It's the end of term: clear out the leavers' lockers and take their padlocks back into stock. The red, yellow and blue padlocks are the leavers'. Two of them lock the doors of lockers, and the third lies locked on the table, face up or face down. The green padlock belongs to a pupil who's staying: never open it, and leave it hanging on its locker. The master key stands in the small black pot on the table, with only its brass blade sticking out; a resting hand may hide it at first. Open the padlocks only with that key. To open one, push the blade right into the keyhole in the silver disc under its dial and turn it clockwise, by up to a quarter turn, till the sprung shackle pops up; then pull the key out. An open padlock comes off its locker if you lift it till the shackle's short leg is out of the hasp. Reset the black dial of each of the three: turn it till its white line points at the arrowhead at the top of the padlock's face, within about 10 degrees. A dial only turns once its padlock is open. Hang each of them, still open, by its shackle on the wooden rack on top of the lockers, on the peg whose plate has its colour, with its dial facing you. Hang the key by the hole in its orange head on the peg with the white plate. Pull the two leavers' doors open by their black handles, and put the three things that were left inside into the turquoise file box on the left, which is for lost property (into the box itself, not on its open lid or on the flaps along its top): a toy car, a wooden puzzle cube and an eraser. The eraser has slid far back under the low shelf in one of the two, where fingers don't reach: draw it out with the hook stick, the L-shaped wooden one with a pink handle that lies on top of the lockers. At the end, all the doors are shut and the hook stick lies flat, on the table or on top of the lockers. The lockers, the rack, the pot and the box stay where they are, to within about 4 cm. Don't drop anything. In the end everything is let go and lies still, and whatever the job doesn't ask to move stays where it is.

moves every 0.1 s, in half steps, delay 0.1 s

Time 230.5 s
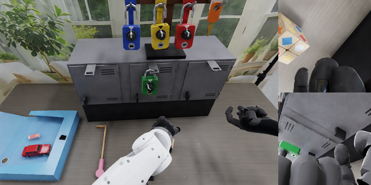C544 R589613348494521598600500506020e622555238 L528655339497600491533509594063e450615253

L501522520487494505500
L497516508
L498526501
L498536501
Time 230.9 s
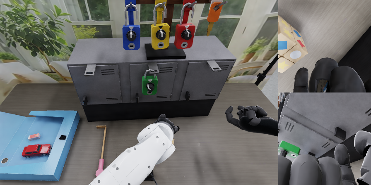C544 R589613348494521598600500506020e622555238 L529659342495598484530517594063e455612257

L497542499
L498542496
L498526496500500500482
L500512496500500500482
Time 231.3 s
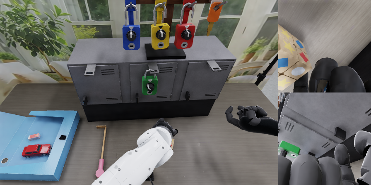C544 R589613348494521598600500506020e622555238 L528666343495599484529517594058e455612257

L499504498500500500494
L499504498
L499504498
L499504498
L499504498498500501478
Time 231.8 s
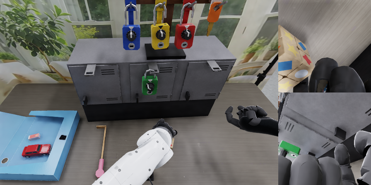C544 R589613348494521598600500506020e622555238 L528666343495599484529517594049e455612257

L499504498498500501478
L498504496498500501478
L498504496
L499504498
L499482498
L499458498
